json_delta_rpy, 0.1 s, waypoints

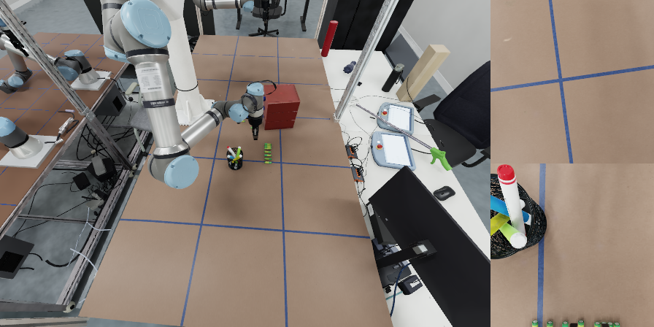R 436 -327 135, 5 1 -100, -2 100 0, 26. L 479 746 289, 12 2 -99, -17 -99 -4, 88. Camera 431 -1133 1009, -4 58 -82, 100 6 0

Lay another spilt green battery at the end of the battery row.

{"right": {"position": {"x": -48.6, "y": 47.6, "z": 44.7}, "rotation": {"roll": 0.0, "pitch": -1.4, "yaw": 1.4}}}
